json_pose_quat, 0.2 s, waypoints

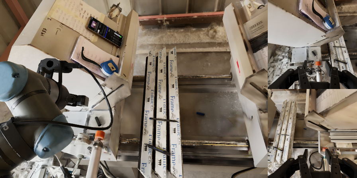R 371 -306 505, 45 2 -89, 2 -100 -2, 54. L 378 305 516, 47 -2 -88, -7 -100 -1, 57. Camera 3 9 1060, 61 16 -78, 9 -99 -13
{"right": {"position": [0.371, -0.306, 0.505], "rotation": [0.011, -0.973, -0.006, -0.231], "gripper": 0.054}, "left": {"position": [0.378, 0.305, 0.516], "rotation": [0.002, 0.970, -0.033, 0.242], "gripper": 0.057}}

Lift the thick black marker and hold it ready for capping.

{"right": {"position": [0.374, -0.293, 0.498], "rotation": [0.031, -0.975, -0.028, -0.218], "gripper": 0.032}, "left": {"position": [0.379, 0.295, 0.504], "rotation": [0.004, 0.969, -0.073, 0.234], "gripper": 0.032}}
